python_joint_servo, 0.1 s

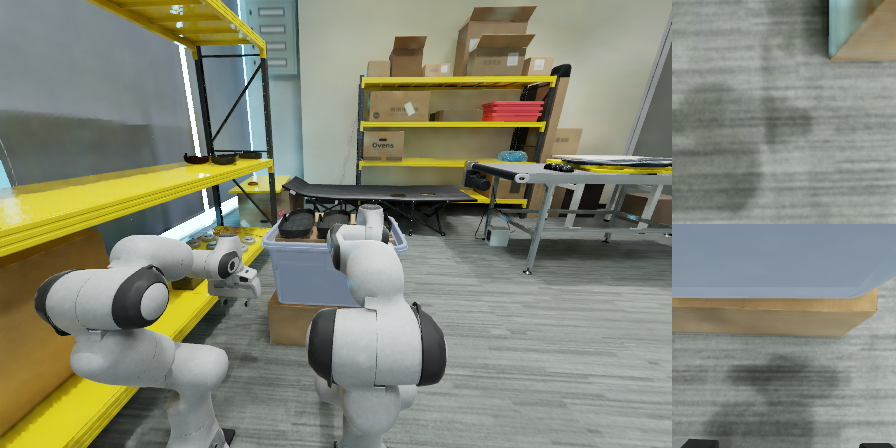R joints 1 -46 -1 -146 0 109 44, 343 -253 448, 17 1 -99, 1 -100 0, 49. L joints 0 -38 1 -158 1 120 44, 330 252 313, -1 0 -100, 0 -100 0, 78. Camera -520 -225 943, 94 9 -32, 10 -100 0
right.servo_j([0.015, -0.810, -0.019, -2.548, -0.008, 1.908, 0.775])
right.gripper.move(0.049)
left.servo_j([-0.002, -0.662, 0.010, -2.762, 0.015, 2.088, 0.776])
left.gripper.move(0.078)

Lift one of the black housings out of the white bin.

right.servo_j([0.029, -0.829, -0.052, -2.359, 0.015, 1.791, 0.736])
right.gripper.move(0.051)
